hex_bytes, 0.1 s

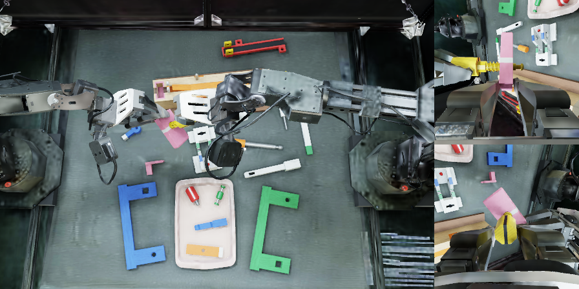R -56 735 246, -59 80 1, -80 -59 -14, 25. L -108 766 259, 79 62 -1, -62 79 1, 16. Camera 993, 1 97 25, 100 -1 0

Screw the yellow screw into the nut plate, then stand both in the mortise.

7FD800806800800800FF5800800800800800800FFF
